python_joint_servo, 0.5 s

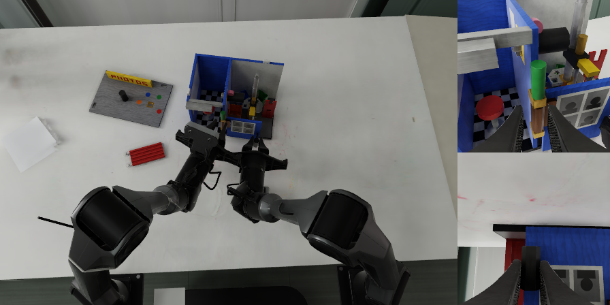R joints 58 122 -58 -91 53 -36, 363 -51 51, 85 -15 -50, 18 98 1, 16. L joints -44 110 -38 -20 -51 5, 384 44 112, 87 -39 -31, -41 -91 -2, 20. Camera 4 38 957, 35 -2 -94, -3 -100 1
right.servo_j([1.018, 2.124, -1.007, -1.597, 0.931, -0.625])
right.gripper.move(0.016)
left.servo_j([-0.760, 1.918, -0.669, -0.355, -0.885, 0.091])
left.gripper.move(0.020)

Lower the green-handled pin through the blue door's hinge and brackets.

right.servo_j([1.019, 2.124, -1.007, -1.597, 0.932, -0.626])
right.gripper.move(0.000)
left.servo_j([-0.766, 1.895, -0.686, -0.371, -0.913, 0.093])
left.gripper.move(0.019)
